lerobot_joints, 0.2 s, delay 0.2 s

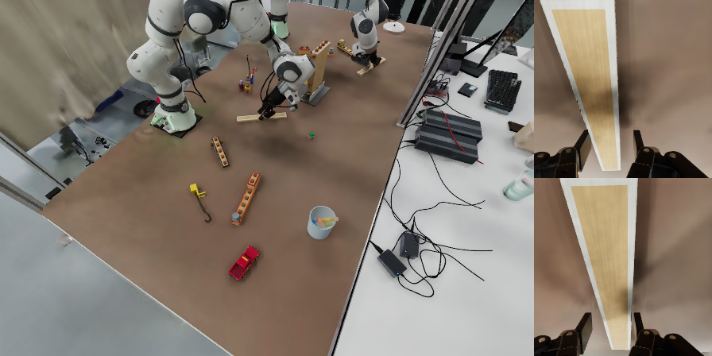R joints 6 37 29 -115 -16 106 11, 333 -299 23, -52 -36 -78, 58 -81 -2, 49. L joints -15 51 -4 -86 53 124 57, 700 442 24, 19 58 -79, -94 33 2, 48. Camera 850 -1135 850, -29 50 -82, 87 49 -1
{"right_j1.pos": 5.5, "right_j2.pos": 37.1, "right_j3.pos": 29.3, "right_j4.pos": -115.1, "right_j5.pos": -16.3, "right_j6.pos": 106.3, "right_j7.pos": 11.2, "right_grip.pos": 56, "left_j1.pos": -15.4, "left_j2.pos": 50.6, "left_j3.pos": -3.7, "left_j4.pos": -86.4, "left_j5.pos": 52.6, "left_j6.pos": 124.4, "left_j7.pos": 57.3, "left_grip.pos": 55}

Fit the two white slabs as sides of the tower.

{"right_j1.pos": 5.6, "right_j2.pos": 37.0, "right_j3.pos": 29.0, "right_j4.pos": -115.8, "right_j5.pos": -17.3, "right_j6.pos": 108.2, "right_j7.pos": 11.6, "right_grip.pos": 11, "left_j1.pos": -15.6, "left_j2.pos": 51.5, "left_j3.pos": -3.3, "left_j4.pos": -85.7, "left_j5.pos": 54.0, "left_j6.pos": 125.6, "left_j7.pos": 56.7, "left_grip.pos": 9}
